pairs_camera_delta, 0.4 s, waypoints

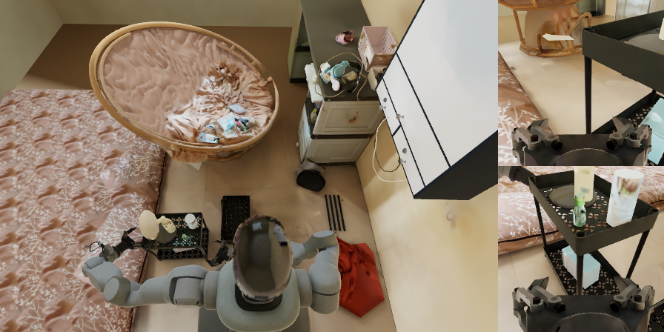R -210 446 1341, -74 3 67, 41 -77 49, 96. L -615 382 1467, 45 -37 81, 84 48 -25, 96. Camera 1654, 0 -53 -85

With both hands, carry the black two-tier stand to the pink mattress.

done
